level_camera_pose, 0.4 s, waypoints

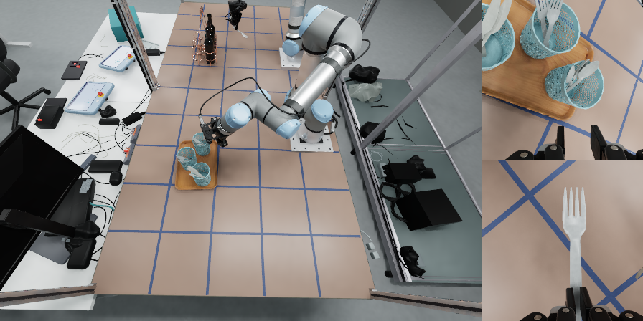R 0 879 1652, 14 99 -7, -63 3 -77, 10. L -92 789 568, -34 87 34, -39 -46 80, 28. Camera 1026, 4 87 49, 100 -4 0
R500720663514599493437503423010 L477697392466587534461454580028

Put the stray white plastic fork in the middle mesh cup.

R489717630505600493417500444000
